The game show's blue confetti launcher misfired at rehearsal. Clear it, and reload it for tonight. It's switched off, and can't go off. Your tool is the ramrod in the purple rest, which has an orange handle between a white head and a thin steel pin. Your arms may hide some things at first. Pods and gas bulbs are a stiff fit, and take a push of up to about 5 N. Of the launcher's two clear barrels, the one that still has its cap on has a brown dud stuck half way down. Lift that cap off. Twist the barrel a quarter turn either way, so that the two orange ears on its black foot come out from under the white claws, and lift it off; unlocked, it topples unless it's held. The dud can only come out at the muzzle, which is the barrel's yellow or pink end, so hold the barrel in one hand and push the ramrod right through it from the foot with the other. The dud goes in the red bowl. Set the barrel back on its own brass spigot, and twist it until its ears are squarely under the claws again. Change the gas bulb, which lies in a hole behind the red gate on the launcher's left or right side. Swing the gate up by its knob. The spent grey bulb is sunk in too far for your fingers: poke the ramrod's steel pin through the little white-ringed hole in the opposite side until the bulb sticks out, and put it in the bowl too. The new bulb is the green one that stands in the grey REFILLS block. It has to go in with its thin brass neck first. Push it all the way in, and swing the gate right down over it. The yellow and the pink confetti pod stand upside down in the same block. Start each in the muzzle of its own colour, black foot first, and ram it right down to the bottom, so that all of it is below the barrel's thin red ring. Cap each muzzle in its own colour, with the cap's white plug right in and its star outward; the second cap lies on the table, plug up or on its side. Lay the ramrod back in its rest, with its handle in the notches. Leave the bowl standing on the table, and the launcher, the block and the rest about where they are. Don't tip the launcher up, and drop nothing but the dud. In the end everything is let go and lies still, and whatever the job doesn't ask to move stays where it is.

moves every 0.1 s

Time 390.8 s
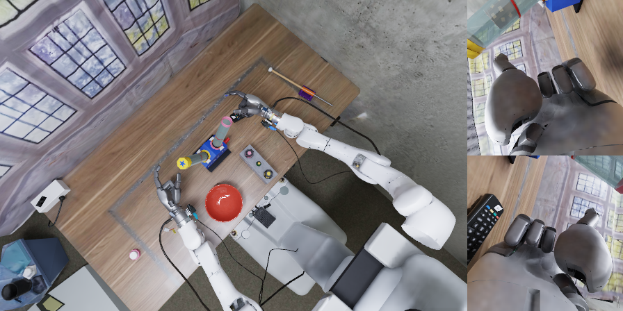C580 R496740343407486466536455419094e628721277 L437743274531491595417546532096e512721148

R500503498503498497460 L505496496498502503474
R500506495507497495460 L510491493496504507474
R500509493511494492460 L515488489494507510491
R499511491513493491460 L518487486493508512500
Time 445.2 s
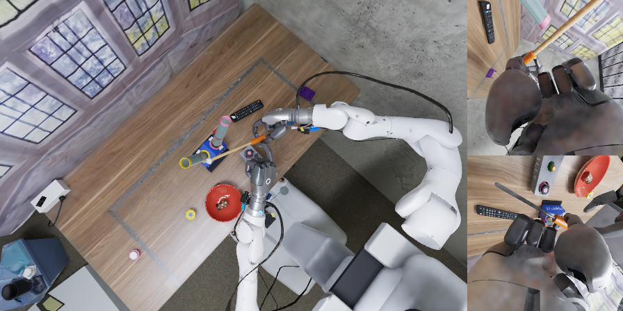C580 R524722303463573443556469423015e661686294 L521715290462541583518416551041e516720136

R497503495498500500490e496509499 L504504500
R497503494498500499490 L503503499
R497503494498499499490 L502503499
R497502494498499499490 L502503499
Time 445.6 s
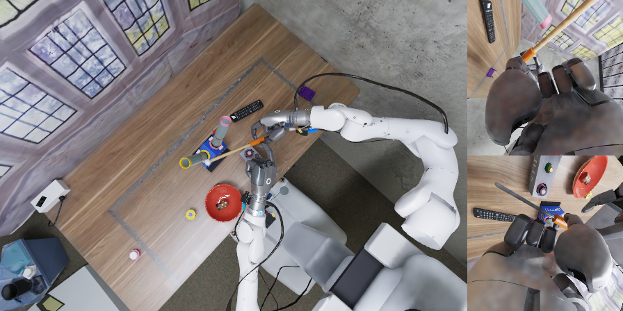C580 R523723301463572441555466424015e659689295 L522716290462542583518416551041e516720136

R499502496 L502502499
R500501498
hold
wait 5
L497503506501500500500
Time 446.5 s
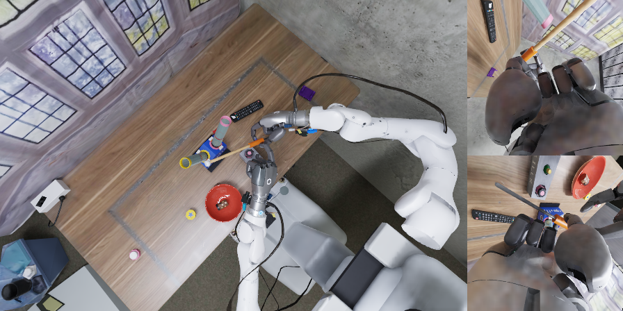C580 R523723300464572441555465424015e659689295 L522716290463542583518416551041e516720136

L495506511502500499500
L493507514
L494503514
L496500509
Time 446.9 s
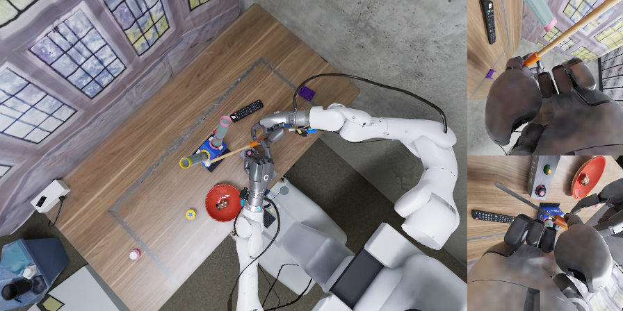C580 R523723300464572441555465424015e659689295 L520720294463542583516415550041e517722140

L497499508
L496500508
L497500507
L497500507
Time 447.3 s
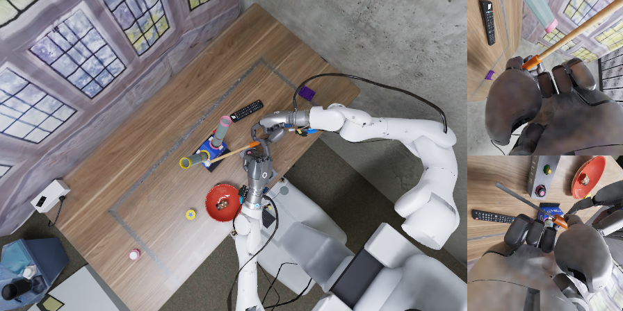C580 R523723300464572441555465424015e659689295 L519721296463542583516415550041e517722142

L497500507
L497499508
L497499507
L498498505501500501460
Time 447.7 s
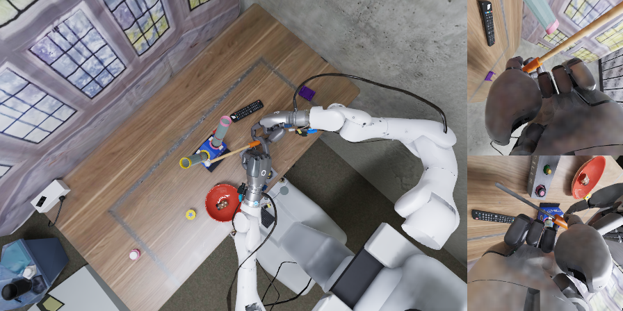C580 R523724300464572440556465425015e659689295 L519721298463541583516415550028e517723144

L499498503501500501460
R500500502 L499499502500500500487
R499500502 L499499502500500500487
L499499502500500500487
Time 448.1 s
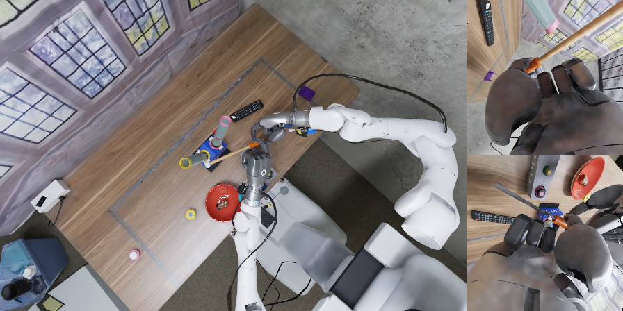C580 R523724300464572440556465425015e658689295 L518721298463541583516415549015e517723144

L499498502
L499498501
hold
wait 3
R501500500500500500526
